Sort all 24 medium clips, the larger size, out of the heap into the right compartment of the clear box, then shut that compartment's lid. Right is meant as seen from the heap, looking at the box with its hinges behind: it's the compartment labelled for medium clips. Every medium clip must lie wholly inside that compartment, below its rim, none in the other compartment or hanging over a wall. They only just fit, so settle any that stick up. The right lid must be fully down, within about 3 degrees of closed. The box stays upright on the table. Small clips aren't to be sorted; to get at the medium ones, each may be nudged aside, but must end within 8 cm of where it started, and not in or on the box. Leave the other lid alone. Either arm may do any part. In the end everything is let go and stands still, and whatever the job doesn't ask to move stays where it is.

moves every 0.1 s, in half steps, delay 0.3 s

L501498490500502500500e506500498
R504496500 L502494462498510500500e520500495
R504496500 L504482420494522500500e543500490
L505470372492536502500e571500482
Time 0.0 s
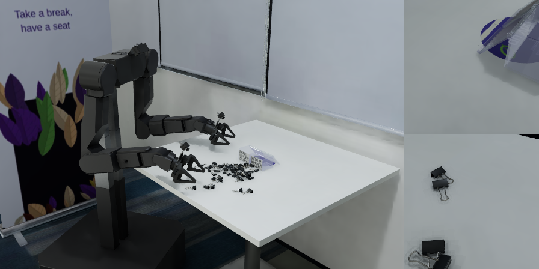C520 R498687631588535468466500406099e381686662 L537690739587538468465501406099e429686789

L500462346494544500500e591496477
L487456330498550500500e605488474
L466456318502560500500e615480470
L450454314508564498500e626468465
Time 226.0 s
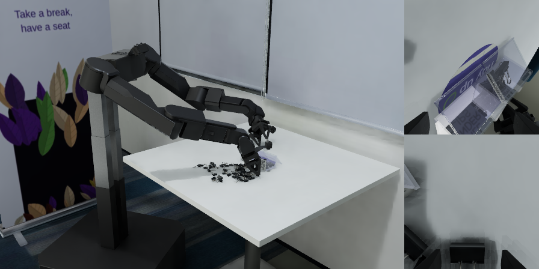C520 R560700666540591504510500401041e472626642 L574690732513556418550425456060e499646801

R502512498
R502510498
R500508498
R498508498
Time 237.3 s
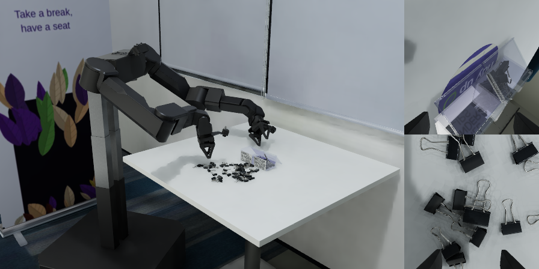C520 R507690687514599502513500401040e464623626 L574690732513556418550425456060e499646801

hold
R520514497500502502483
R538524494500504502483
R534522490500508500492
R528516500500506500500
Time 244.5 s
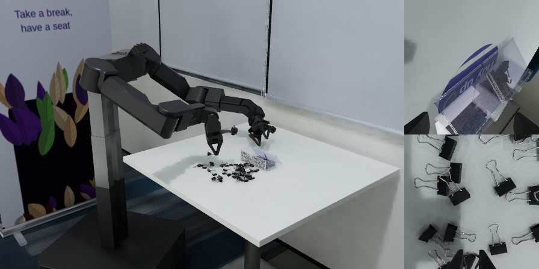C520 R516687686513599501508500400011e467620628 L574690732513556418550425456060e499646801

R558492505511524485491
R570494504517532483491
R565504512519530487491
R561510513519530489491
R567504508519532487491
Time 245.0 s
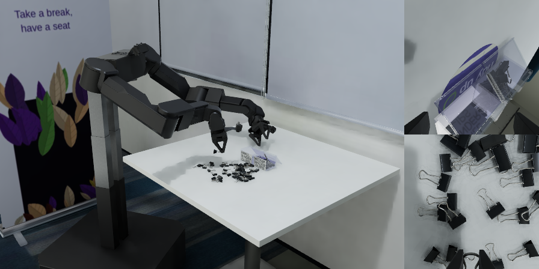C520 R525683685523597504497505400010e467621629 L574690732513556418550425456060e499646801

R565502508521530489491
R564506507521530489491
R560508507524530491491
R555510509526528493491
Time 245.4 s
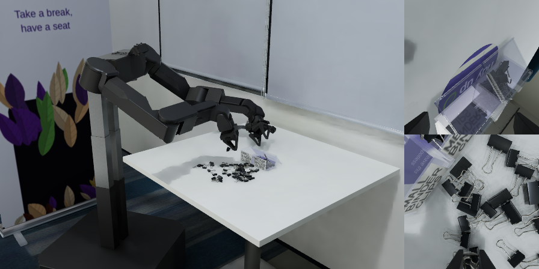C520 R539681686536593511478520404010e467627633 L574690732513556418550425456060e499646801

R530514506514516497491
R524514505514514497491
R532510506516516493491
R529512510518516497491
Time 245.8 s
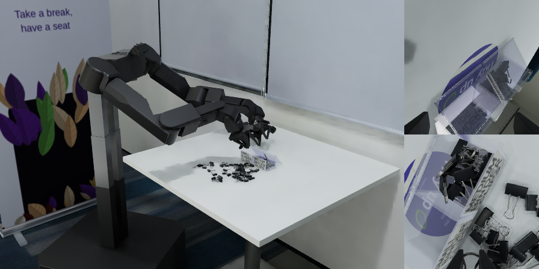C520 R552678687548586517463538415010e468634639 L574690732513556418550425456060e499646801

R521520513514512499491
R517524509510508499491
R509530510506506504491
R506528508504506504491
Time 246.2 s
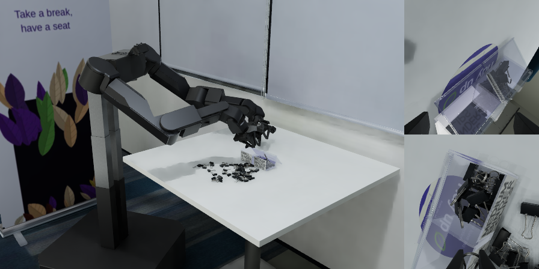C520 R559677687555581520458548423010e468636643 L574690732513556418550425456060e499646801

R509522512506504502491
R507522512506504502491
R507526510504504502491
R503526510
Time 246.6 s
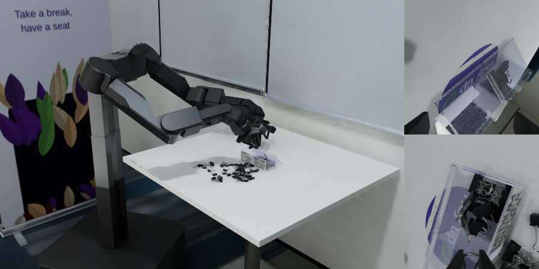C520 R562679687556580521456550426010e468637645 L574690732513556418550425456060e499646801

R497522510
R494518508
R495516510
R493516510
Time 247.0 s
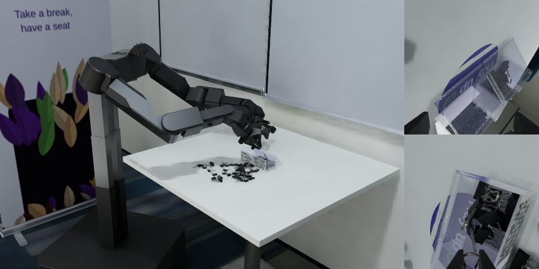C520 R564680688557579521455552427010e469638647 L574690732513556418550425456060e499646801

R493516510
R494514508
R498506504
hold
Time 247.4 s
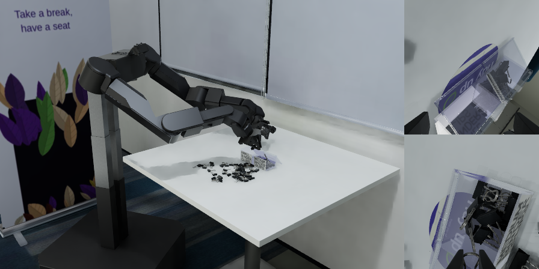C520 R564681688557579522455552428010e469638647 L574690732513556418550425456060e499646801

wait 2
R508500496494514496491
R514500491488526495491
R512500503486526493491
R512502503485526491491
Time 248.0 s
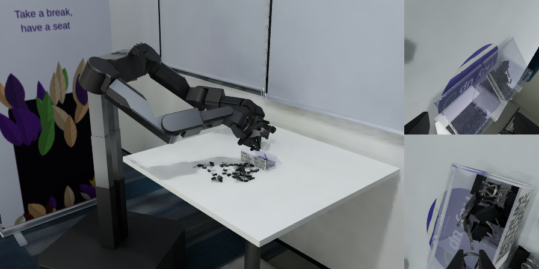C520 R564682688558579520453552428010e469639649 L574690732513556418550425456060e499646801

R510504497487528489491
R508508494487528489491
R502508500494516496491
R498508502e502496504
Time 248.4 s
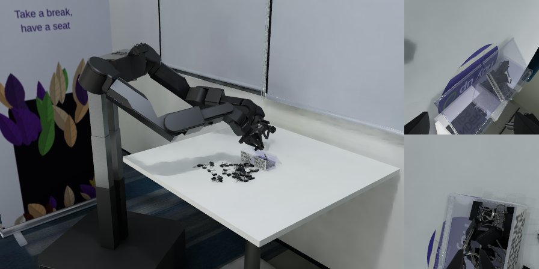C520 R568680686567574495442548435010e470641657 L574690732513556418550425456060e499646801

R502500492
R501498488
R503496484
R503496484
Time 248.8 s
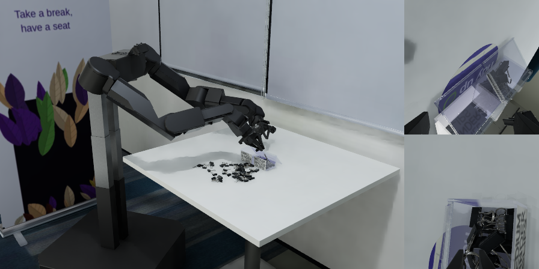C520 R568682689567574491438549439010e471643662 L574690732513556418550425456060e499646801

R503508486
R503520488
R502524492
R500526496
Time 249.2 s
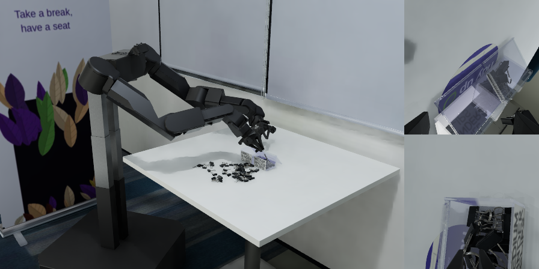C520 R568683687567574490438548438010e471643662 L574690732513556418550425456060e499646801

R500520500
R498518502
R498510504502500500514e502494492
R496508504502500500507e503492490
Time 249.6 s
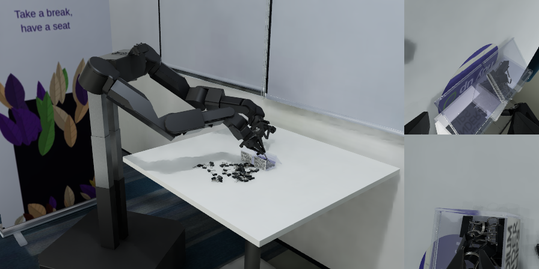C520 R569686685567573488438547438010e471643661 L574690732513556418550425456060e499646801

hold
R502496494
R500488498
R496482500
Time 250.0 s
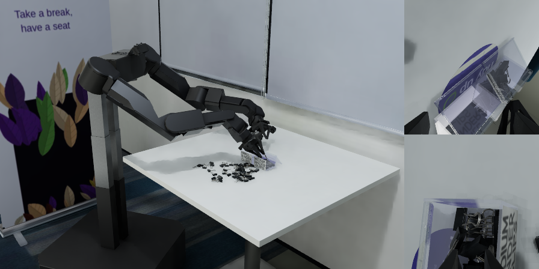C520 R568689687567574489437548439018e471642661 L574690732513556418550425456060e499646801

R492472498
R486466499
R468464496496490504514
R450468495492482508514e493482438
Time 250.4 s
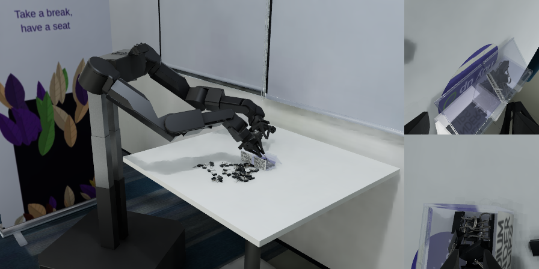C520 R567687685566574488437547439017e470642658 L574690732513556418550425456060e499646801

R451476479485476511507
R458482468481472513500
R460490466481472515500
R454498468485470517500
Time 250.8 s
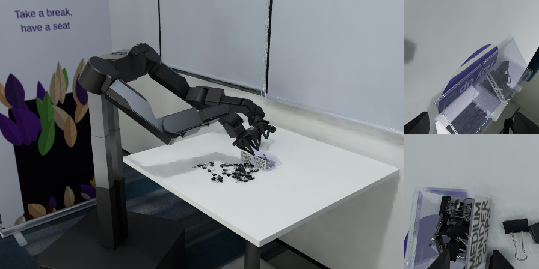C520 R559684683561578491438541433029e469641651 L574690732513556418550425456060e499646801

R452502467485470519500
R452504465485470519500
R452502469487468517500
R448504469489468519500
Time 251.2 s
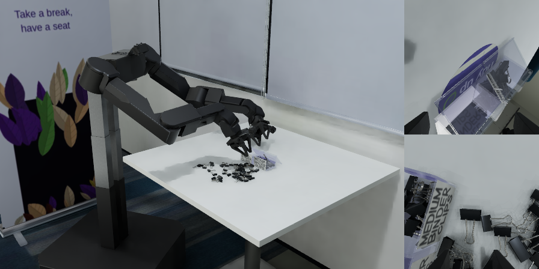C520 R548683674551586493450523417030e468630636 L574690732513556418550425456060e499646801

R446508465489468519500
R450508465489468519500
R448508465491468519500
R448506463491470519500
